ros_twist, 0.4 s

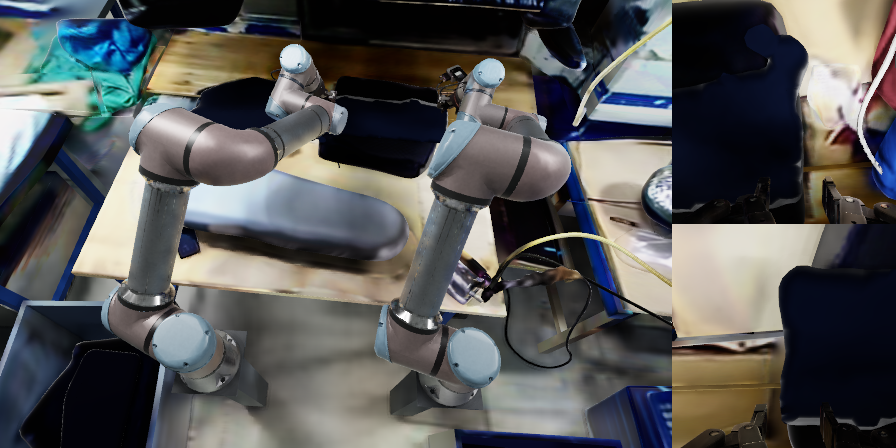R 836 -368 123, 50 5 -86, 4 100 8, 46. L 838 69 130, 46 -20 -86, 28 96 -7, 46. Camera -182 -9 1041, 51 1 -86, 5 -100 2

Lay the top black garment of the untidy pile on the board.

right_twist: {linear: {x: 0.001, y: -0.001, z: 0.004}, angular: {x: 0.00, y: -0.01, z: 0.00}}
right_gripper: {position: 0.045}
left_twist: {linear: {x: 0.009, y: 0.052, z: 0.001}, angular: {x: 0.00, y: -0.01, z: 0.06}}
left_gripper: {position: 0.045}
